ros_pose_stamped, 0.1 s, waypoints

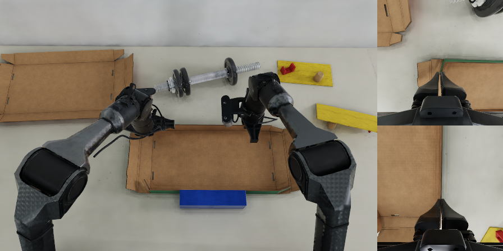R 418 -181 43, 0 -1 -100, 100 2 0, 2. L 382 116 58, 12 -2 -99, 2 -100 2, 4. Camera 11 0 909, 42 0 -91, 2 -100 1
right_pose: {position: {x: 0.4182, y: -0.1811, z: 0.0429}, orientation: {x: 0.702, y: 0.712, z: -0.005, w: 0.004}}
right_gripper: {position: 0.0025}
left_pose: {position: {x: 0.3815, y: 0.1161, z: 0.0582}, orientation: {x: 0.998, y: 0.008, z: 0.058, w: 0.009}}
left_gripper: {position: 0.0039}

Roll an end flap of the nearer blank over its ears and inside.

right_pose: {position: {x: 0.4183, y: -0.1809, z: 0.0428}, orientation: {x: 0.701, y: 0.713, z: -0.003, w: 0.002}}
right_gripper: {position: 0.0000}
left_pose: {position: {x: 0.3615, y: 0.1508, z: 0.0736}, orientation: {x: 0.987, y: 0.015, z: 0.087, w: 0.137}}
left_gripper: {position: 0.0108}
